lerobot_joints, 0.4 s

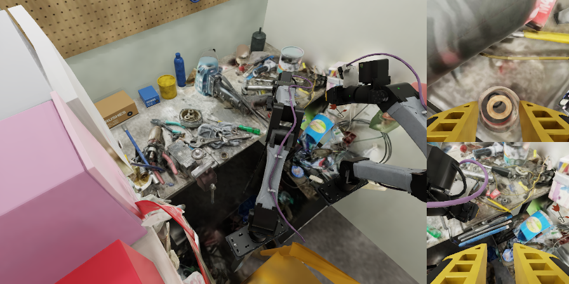R joints -13 50 55 -46 1 1, 260 -263 252, 73 -19 -66, -25 -97 -1, 22. L joints -42 147 128 -45 0 0, 448 -194 28, 33 -29 -90, -66 -75 0, 36. Camera -105 425 827, 52 -27 -81, -45 -89 0
{"right_j1.pos": -12.8, "right_j2.pos": 49.6, "right_j3.pos": 55.1, "right_j4.pos": -46.4, "right_j5.pos": 1.2, "right_j6.pos": 1.3, "right_grip.pos": 24, "left_j1.pos": -41.7, "left_j2.pos": 147.2, "left_j3.pos": 127.9, "left_j4.pos": -44.8, "left_j5.pos": -0.1, "left_j6.pos": -0.4, "left_grip.pos": 39}

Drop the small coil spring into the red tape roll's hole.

{"right_j1.pos": -12.8, "right_j2.pos": 49.6, "right_j3.pos": 55.1, "right_j4.pos": -46.4, "right_j5.pos": 1.2, "right_j6.pos": 1.3, "right_grip.pos": 24, "left_j1.pos": -41.3, "left_j2.pos": 142.9, "left_j3.pos": 131.8, "left_j4.pos": -50.6, "left_j5.pos": -0.3, "left_j6.pos": -0.5, "left_grip.pos": 38}
